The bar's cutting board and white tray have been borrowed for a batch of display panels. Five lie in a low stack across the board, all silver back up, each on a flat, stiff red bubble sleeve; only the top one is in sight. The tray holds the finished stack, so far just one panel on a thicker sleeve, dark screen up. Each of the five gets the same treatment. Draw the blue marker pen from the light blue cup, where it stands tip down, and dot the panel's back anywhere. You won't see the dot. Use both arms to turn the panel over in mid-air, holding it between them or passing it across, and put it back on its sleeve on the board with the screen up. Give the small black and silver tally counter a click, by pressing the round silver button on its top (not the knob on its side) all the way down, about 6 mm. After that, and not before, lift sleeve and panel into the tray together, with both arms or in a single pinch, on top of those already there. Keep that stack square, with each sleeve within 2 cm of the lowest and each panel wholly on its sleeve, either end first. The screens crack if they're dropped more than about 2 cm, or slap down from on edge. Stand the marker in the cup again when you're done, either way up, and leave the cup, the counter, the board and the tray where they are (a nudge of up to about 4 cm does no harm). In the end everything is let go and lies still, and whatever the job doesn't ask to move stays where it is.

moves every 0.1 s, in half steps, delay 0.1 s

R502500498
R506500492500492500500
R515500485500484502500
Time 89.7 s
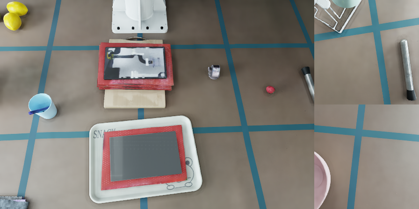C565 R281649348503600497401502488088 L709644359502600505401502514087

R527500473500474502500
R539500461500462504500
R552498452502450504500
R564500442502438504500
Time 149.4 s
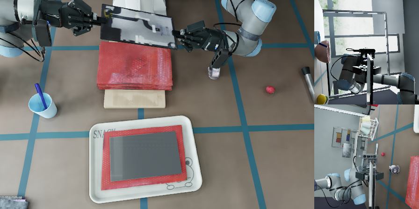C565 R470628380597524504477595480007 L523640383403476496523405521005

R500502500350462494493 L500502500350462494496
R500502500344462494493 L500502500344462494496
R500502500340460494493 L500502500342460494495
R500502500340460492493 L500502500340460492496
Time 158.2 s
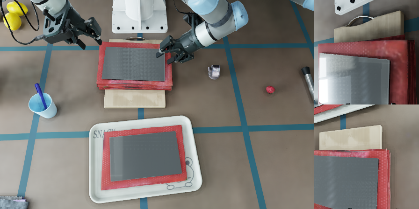C565 R454660383537593500407537501066 L517675382433574501574567499060

R506530500500500508500 L516480501501500476500
R508530498500500508500 L512478500499500472460
R506530498500500508500 L514482501499500472460
R506528498500500508500 L514482501499500472460
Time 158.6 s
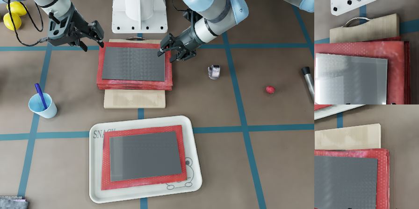C565 R455664383534594499406534501066 L519673383441581501581559499060

R506526498500500508500 L512484500499500474490
R506524500500500508500 L510484500501500476460
R504522500500500506500 L506486500501500478469
R504520500500500506500 L504486500501500480480
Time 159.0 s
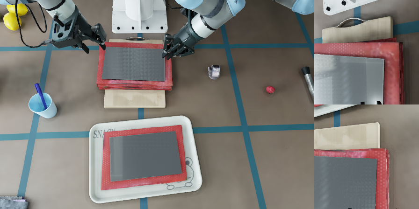C565 R456666383532595499405532501066 L520671383450586501586550499020

R504520500 L504486500501500482480
R502518500 L504488500499500484493
R502516500502500504500 L502488500499500486500
R502514500 L502490500500500488500
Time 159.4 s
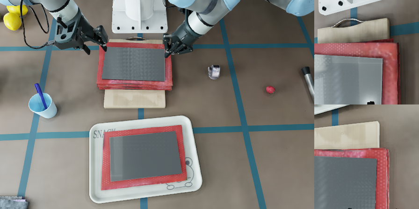C565 R457668383530595499405530502066 L520669382456590501590544499001

R502512500502500504500 L502494500500500490500
R502512500 L500496502500500494500
R502512500500500504500
R502512500
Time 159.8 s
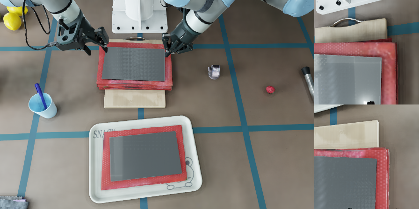C565 R457669383529596500404529502066 L520669382459591501591541499001

R500512500
R500512498500498504500
R500512498
R500512498
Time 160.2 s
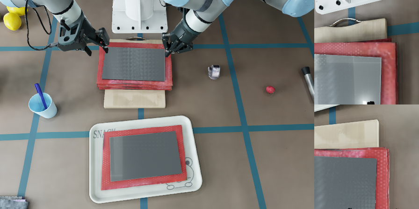C565 R457670383528596500404528502066 L520669382460591501591540499001

R502512500500500504500
R502512500
R502510500
R500508500
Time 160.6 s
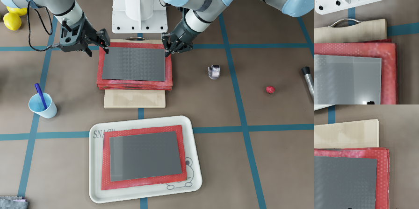C565 R458671383527596500404527501066 L520669383460591501591540499001

R500508500
R498506500
R498504500
hold
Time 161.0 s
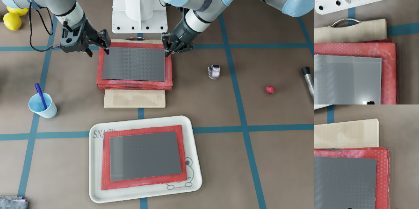C565 R458672383527596500404527502066 L520669383460591501591540499001

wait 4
L504502500502498498500
L514504499504490496500
L528506497508480494500
L546508494512468490500
